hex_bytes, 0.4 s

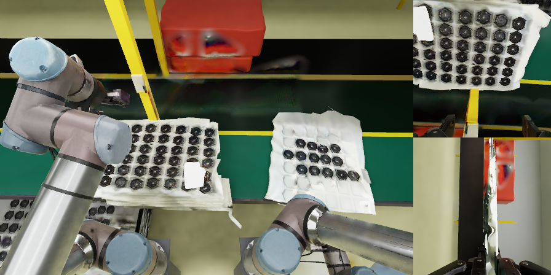R 441 944 317, -3 0 100, 0 -100 0, 13. L -296 522 481, -2 88 48, -100 -1 -2, 87. Camera 953, -1 82 57, 100 1 0

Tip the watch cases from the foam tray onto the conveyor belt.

7F19B683E8F0801824FF6800800800800800800018
